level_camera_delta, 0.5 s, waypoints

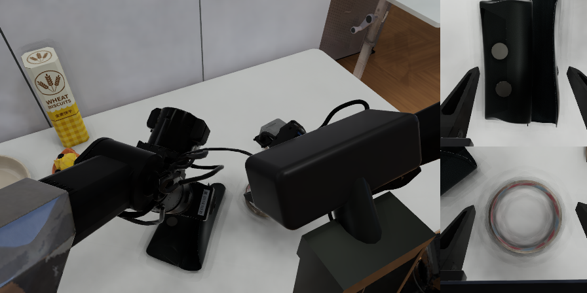R 91 508 371, -39 76 52, 80 0 60, 96. L -58 489 316, 12 88 45, 96 0 -27, 85. Camera 565, 0 74 67, 100 0 0

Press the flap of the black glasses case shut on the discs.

R502502500499500500501 L446507517500499500499
